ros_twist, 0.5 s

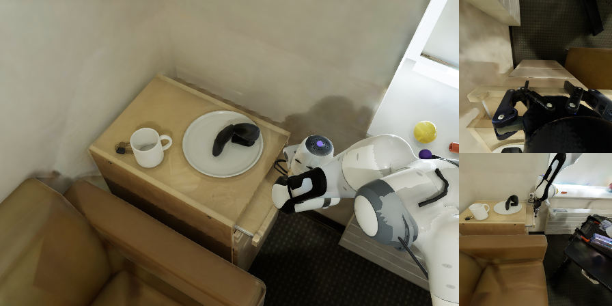R 619 116 -60, 9 9 -99, -79 61 -2, 89. Camera 41 392 1163, 53 -7 -84, -16 -99 -1

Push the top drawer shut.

twist: {linear: {x: 0.040, y: 0.050, z: -0.001}, angular: {x: 0.03, y: -0.04, z: -0.01}}
gripper: {position: 0.089}
